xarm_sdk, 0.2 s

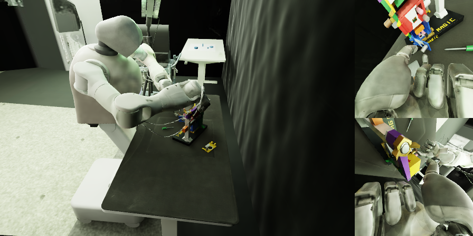R 489 -32 232, -35 46 -82, -94 -19 29, 94, tips -67 -41 197, -71 -153 196, -28 -79 96, -7 -84 89, 10 -90 78. L 388 138 81, 60 -75 -28, -40 2 -92, 26, tips -43 76 194, -41 109 193, -25 77 97, -6 79 93, 13 85 83. Camera 473 -1095 816, -6 84 -53, 100 7 0
right.set_servo_cartesian([489.1, -32.1, 231.8, 160.2, 29.8, -88.8])
right.set_gripper_position(844)
right.move_thumb(-67.2, -40.7, 197.1)
right.move_index(-70.6, -153.0, 195.6)
right.move_middle(-27.6, -79.5, 96.2)
right.move_ring(-7.1, -83.6, 89.0)
right.move_little(10.0, -90.1, 78.5)
left.set_servo_cartesian([388.4, 137.9, 80.7, -106.9, -16.7, -136.4])
left.set_gripper_position(222)
left.move_thumb(-43.2, 76.3, 193.9)
left.move_index(-41.4, 109.3, 193.2)
left.move_middle(-25.5, 77.0, 97.0)
left.move_ring(-6.1, 78.6, 92.7)
left.move_little(13.0, 84.7, 83.5)

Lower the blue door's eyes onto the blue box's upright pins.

right.set_servo_cartesian([489.2, -32.1, 231.9, 160.2, 29.8, -88.8])
right.set_gripper_position(850)
right.move_thumb(-67.2, -41.0, 197.2)
right.move_index(-70.4, -152.7, 195.7)
right.move_ring(-7.1, -83.7, 88.9)
left.set_servo_cartesian([388.1, 140.2, 74.7, -108.8, -19.8, -134.3])
left.set_gripper_position(249)
left.move_thumb(-43.1, 76.6, 193.8)
left.move_index(-41.3, 109.0, 193.1)
left.move_ring(-6.1, 78.6, 92.8)
left.move_little(12.9, 84.9, 83.3)
